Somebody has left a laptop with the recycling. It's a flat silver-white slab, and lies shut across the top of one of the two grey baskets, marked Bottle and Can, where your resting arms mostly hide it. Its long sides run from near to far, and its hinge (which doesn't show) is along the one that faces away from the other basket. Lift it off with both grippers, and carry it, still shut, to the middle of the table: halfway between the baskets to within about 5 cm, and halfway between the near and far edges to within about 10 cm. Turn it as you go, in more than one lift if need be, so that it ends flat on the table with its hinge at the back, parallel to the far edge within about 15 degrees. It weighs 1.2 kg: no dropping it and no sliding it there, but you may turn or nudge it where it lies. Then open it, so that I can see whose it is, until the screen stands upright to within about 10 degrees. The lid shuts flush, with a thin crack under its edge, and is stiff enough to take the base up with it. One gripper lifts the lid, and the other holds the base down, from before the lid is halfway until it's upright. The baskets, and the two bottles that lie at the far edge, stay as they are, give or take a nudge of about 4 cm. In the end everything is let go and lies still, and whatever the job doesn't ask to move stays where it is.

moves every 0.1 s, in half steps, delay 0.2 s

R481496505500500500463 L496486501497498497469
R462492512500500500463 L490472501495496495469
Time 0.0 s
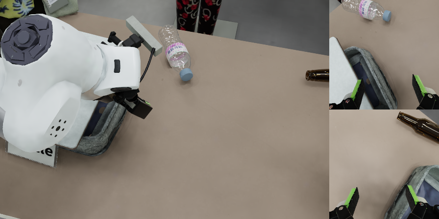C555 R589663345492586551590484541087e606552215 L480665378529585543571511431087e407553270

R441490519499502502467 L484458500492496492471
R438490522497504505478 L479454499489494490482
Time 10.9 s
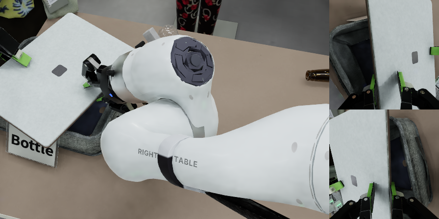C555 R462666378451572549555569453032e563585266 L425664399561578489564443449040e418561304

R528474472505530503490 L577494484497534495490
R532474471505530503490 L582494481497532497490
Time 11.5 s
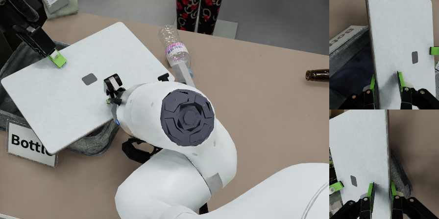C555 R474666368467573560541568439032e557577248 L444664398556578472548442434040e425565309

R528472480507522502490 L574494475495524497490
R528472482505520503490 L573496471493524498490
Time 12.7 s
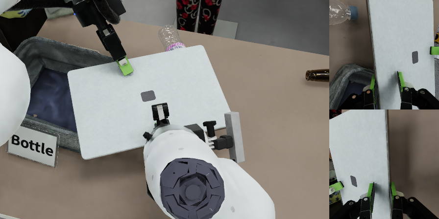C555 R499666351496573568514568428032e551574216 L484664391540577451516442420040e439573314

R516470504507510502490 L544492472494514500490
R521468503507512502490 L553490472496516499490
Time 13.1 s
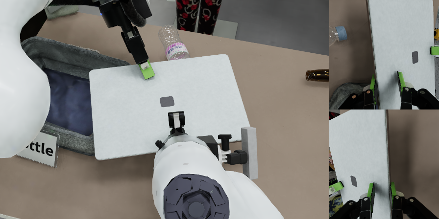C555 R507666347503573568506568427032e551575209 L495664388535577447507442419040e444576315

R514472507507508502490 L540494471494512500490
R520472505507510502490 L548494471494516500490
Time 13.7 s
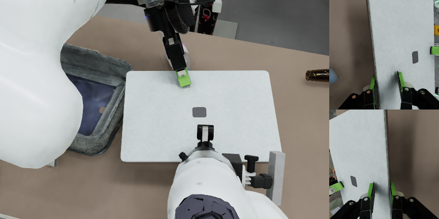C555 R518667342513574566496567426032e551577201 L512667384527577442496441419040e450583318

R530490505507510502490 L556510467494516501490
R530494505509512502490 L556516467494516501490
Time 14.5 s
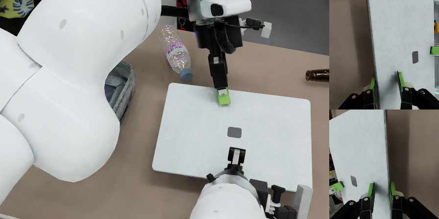C555 R532677335524574563485567427031e548582194 L532676378518577438483441421040e459598323

R507496521509502502490 L515516480496506501490
R505498521509500502490 L511516481494506501490
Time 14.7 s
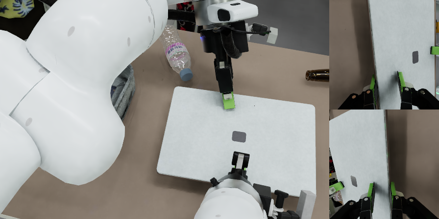C555 R532678335525574563484567428031e548582194 L533677377518577438483441421040e460599323

R498492525507498502490 L502512483494504501490
R494492526507498502490 L498512484
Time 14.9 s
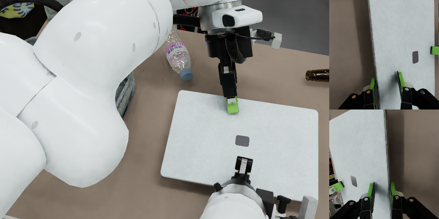C555 R534681334525573563483567428031e547583194 L536681377517577438482440422040e460602324

R494486524506498500490e485518500 L498504484
R494484524506498500490e485520498 L498502484
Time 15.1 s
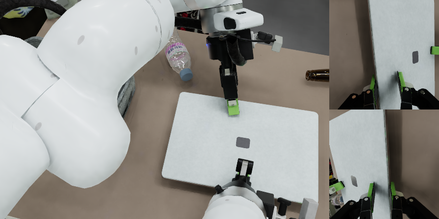C555 R534683334525574563483567428031e546584195 L536682377517576438482440422040e461603324

R492486525508498500490 L496504485
R491492523507498502490 L496510483
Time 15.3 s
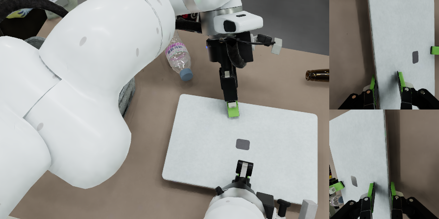C555 R535683334525573563484567428031e546585195 L536683377517576438482440422040e461603325

R492488525507498502490 L496504485
R492482527507498502490 L497500486
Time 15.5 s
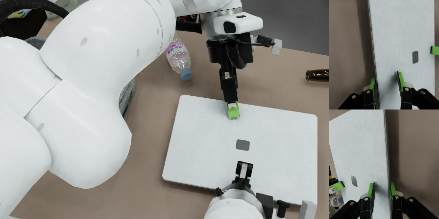C555 R534685334525573563484567428031e545586195 L536685376517576437482440422040e461604325

R492482525507498502490 L496498485
R492482525507498502490 L496498485
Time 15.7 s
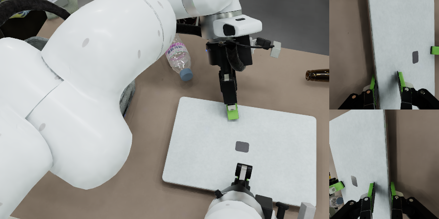C555 R534685334525573563484567428031e544586195 L536685377517576438482440422040e461604325

R492478525507498502490 L496496485
R492474525506498500490 L496492485
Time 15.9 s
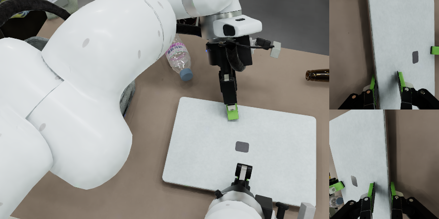C555 R534686334525573563484567428031e544586195 L536686377517576438482440422040e461604325

R492474525506498500490 L496492485
R492474525506498500490 L496492483
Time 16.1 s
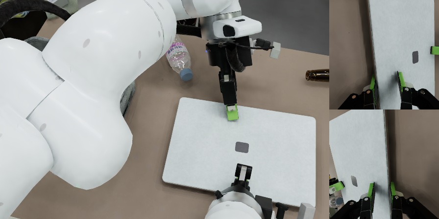C555 R534686334525573563484567428031e544586195 L536686377517576438482440422040e461604325

R492474525506498500490 L496492483
R492474525506498500490 L496492483
R492474525506498500490 L496492483
R492476525506498500490 L496494485
R492478525506498500490 L496496485
R492478525506498500490 L496496485
R492480525507498502490 L496498485
R492480525507498502490 L496498485
R492480525507498502490 L496500485
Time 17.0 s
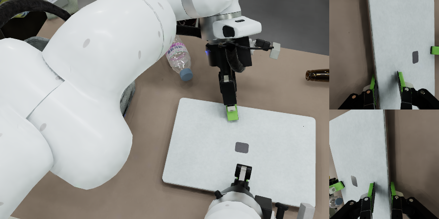C555 R534686334525574563484567428031e544587196 L536686377517576437482440422040e461604325

R492480525507498502490 L496498485
R492480525506498500490 L496500483
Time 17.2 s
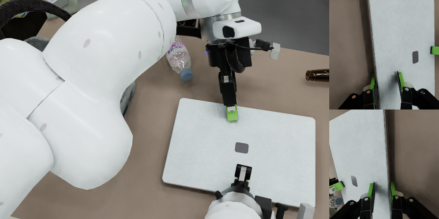C555 R534687334525573563484567428031e544587196 L536687377517576438482440422040e461605325

R492482525506498500490e490514501 L496502483
R492482525506498500490 L496504483
R492484525507498502490 L498504484
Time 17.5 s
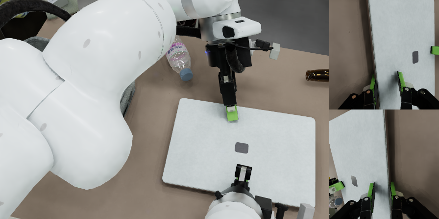C555 R534687334525574563484567428031e544587195 L536687377517576437482440422040e461605325

R492486525507498502490 L498506484
R492486525507498502490 L498506484
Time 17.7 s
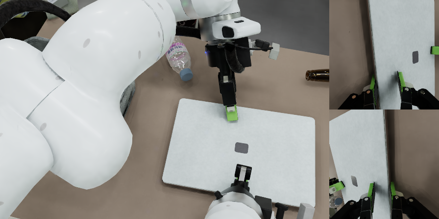C555 R534687334525573563484568428030e544587195 L536687377517576437482440422040e461605325

R492486525506498500490 L498504484
R492486525506500500490 L498504484
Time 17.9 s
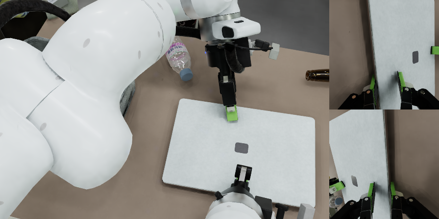C555 R534687334525573563484568428030e544588195 L536687377517576437482440422040e461605325

R492486525506500500490 L498504484
R492486525506500500490 L498504484
R492486525506498500490 L498504484
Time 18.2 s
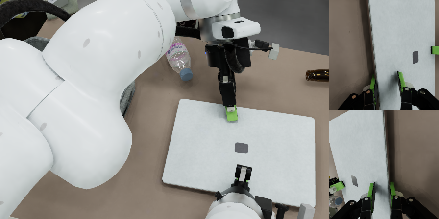C555 R534687334525573563484568428030e543588195 L536687377517576437482440422040e461605325

R492486525506498500490 L498504484
R492486525506498500490 L498504484
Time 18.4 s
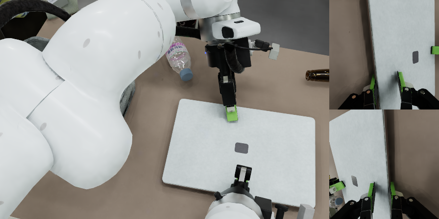C555 R534687334525573563484568428030e543588195 L536687377517576437482440422040e461605325

R496488516507498502514 L497500488498504500514
R500490506507498502508 L498496492500504500508
R500492502507498502508 L499494494500504500508
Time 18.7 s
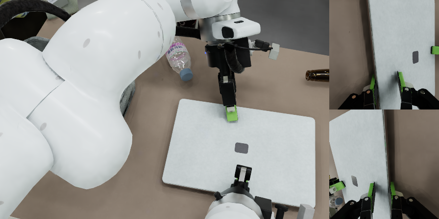C555 R535687334525573564484569429034e543588195 L536687376517576437481440422043e461605325

R497496495502496501500 L500494502502500500500
R490496492503496503500 L499496504502500500500
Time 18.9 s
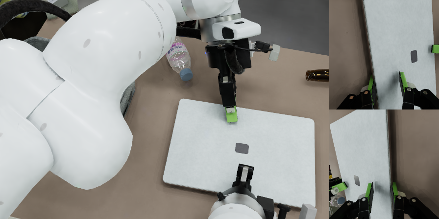C555 R536686335524572565483569430038e543588194 L536687376516576437481440422048e461605325

R487496491503496505500 L500496508506500499500
R485496489503494505500 L500496508508500498500
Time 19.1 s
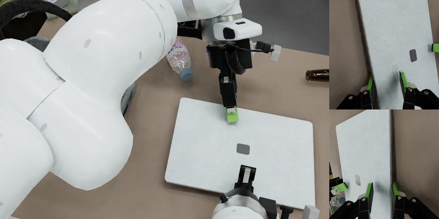C555 R536686334523571566484570430038e544588194 L536687376516577438480441422048e461604325

R482496488503494505500 L500496508508498498500
R482496488503494505500 L500496506506498499500
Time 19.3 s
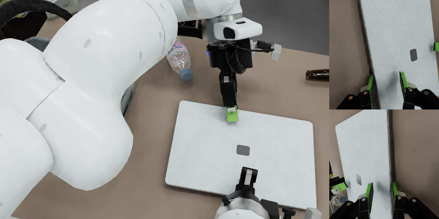C555 R536686333522571567484570431038e544587193 L536687377516578440480443420048e461603324

R482496488503494505500 L498498509506500499500
R482496488504492507500 L496500509508500498500
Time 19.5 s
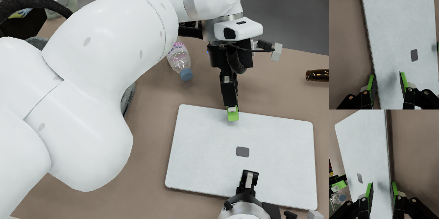C555 R536686332520571568484571431038e545586193 L537687378517579442480445419048e462602323

R483496492503494505500 L498498507
R489498497 L496496501
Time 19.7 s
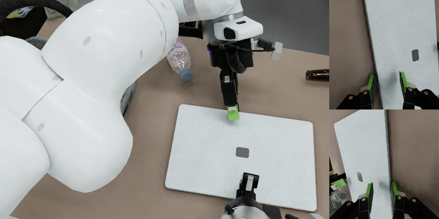C555 R535686331518570569484571432038e546585193 L537687379518581444479447418048e462601322

R485498500 L496496501
R485498500 L494498501
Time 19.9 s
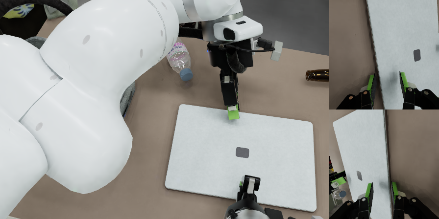C555 R535686331517570569484571432038e547585193 L537687379518581445480448417048e462600322

R485496500 L495496503
R488496501 L496496501
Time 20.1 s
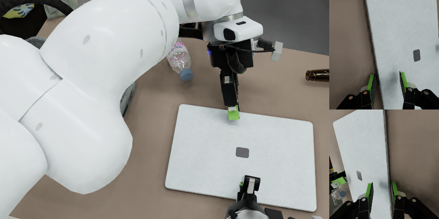C555 R535686331517570569484571432038e546585193 L537687379518581445480448417048e462600322

R492498500
hold
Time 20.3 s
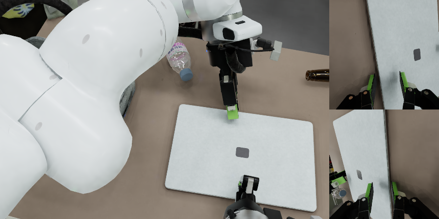C555 R534686331516570570484572432038e546585192 L537687379518581445480448417048e461600322

hold
hold
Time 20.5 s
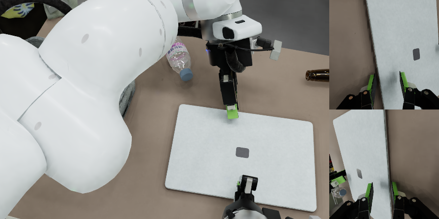C555 R534686331516570570485572432038e546585192 L536687379518581444480448417048e461599322

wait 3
R499500504500494500500 L499500496
R500498506500486500500 L498500490
R502500508498490500500 L499500490
R506500507 L500502494
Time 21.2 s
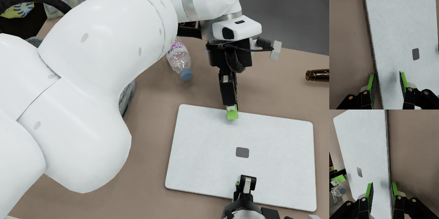C555 R533685331513569571488572432038e547583194 L536687378518581444480447417048e461599321

R499500504
R499500502 L499502496
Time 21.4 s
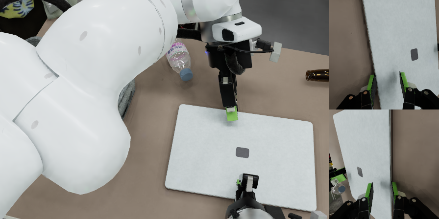C555 R534685332512570570488571431038e548582196 L536687378518581445480448417048e461598321

R503500503 L501500496
R501500504 L500500494
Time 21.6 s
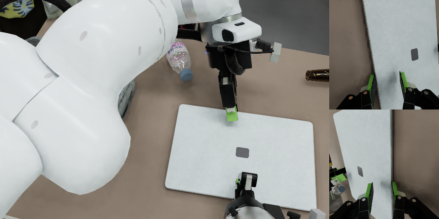C555 R534685332512570570488571431038e548582196 L536687377518581445480448417048e461598320

R501500504 L500500492
R500498506 L500500492
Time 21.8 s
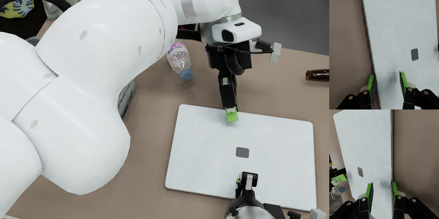C555 R534685332512570570488571431038e548582196 L536687377518581445480448417048e461597320

R500498508 L499500488
R501496512 L498500484
